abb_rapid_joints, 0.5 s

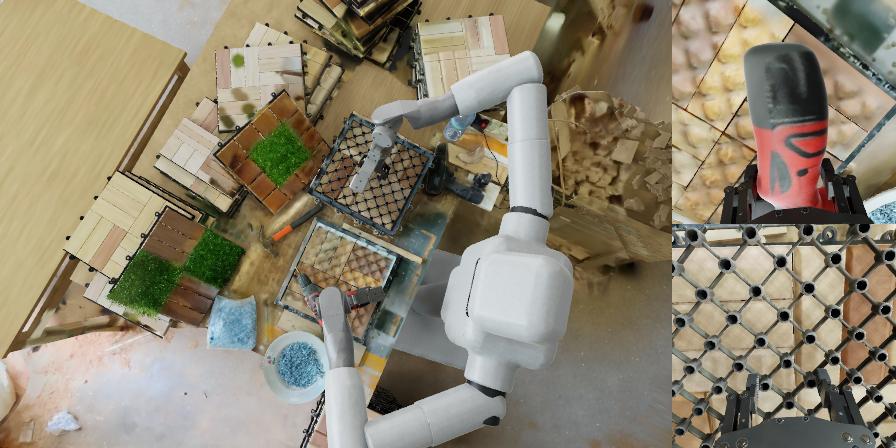R joints 116 69 -132 -106 34 36 56, 370 -283 161, 4 20 -98, 98 -19 0, 52. L joints -101 33 125 -104 -12 6 -60, 348 115 95, -8 -4 -100, -53 85 0, 56. Camera 364 106 1470, 5 -16 -99, -96 -29 0
T_ROB_R: MoveAbsJ [115.6,69.3,-131.9,-106.1,34.4,35.5,55.6], vmax, fine, tool0;
T_ROB_R: g_MoveTo 52.4;
T_ROB_L: MoveAbsJ [-101.5,33.3,125.1,-103.9,-12.1,5.6,-59.6], vmax, fine, tool0;
T_ROB_L: g_MoveTo 56.3;

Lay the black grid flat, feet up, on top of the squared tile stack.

T_ROB_R: MoveAbsJ [111.3,73.0,-127.9,-104.0,29.7,33.7,58.3], vmax, fine, tool0;
T_ROB_R: g_MoveTo 12.4;
T_ROB_L: MoveAbsJ [-98.3,31.1,125.6,-102.3,-11.1,6.8,-57.3], vmax, fine, tool0;
T_ROB_L: g_MoveTo 15.0;
